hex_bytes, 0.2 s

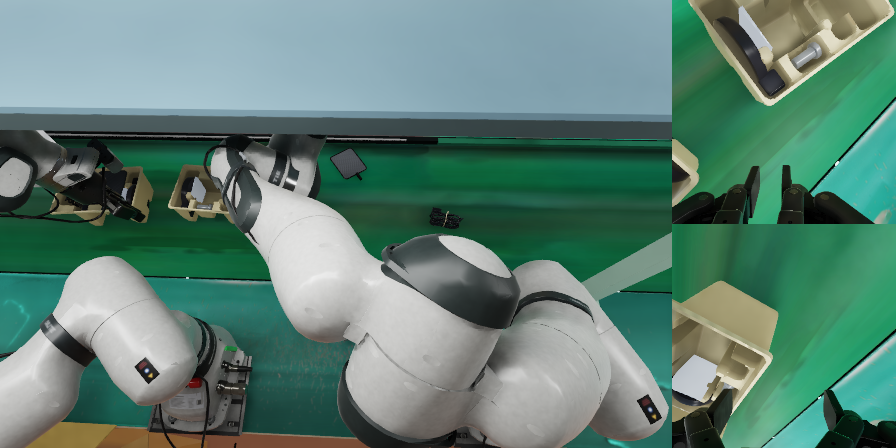R -246 787 441, -54 84 -3, 34 19 -92, 78. L -513 787 438, 35 94 -1, 69 -27 -67, 23. Camera 931, -2 89 46, 100 3 0

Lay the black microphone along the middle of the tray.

8759287A87B581671F1FF800800800800800800BD2
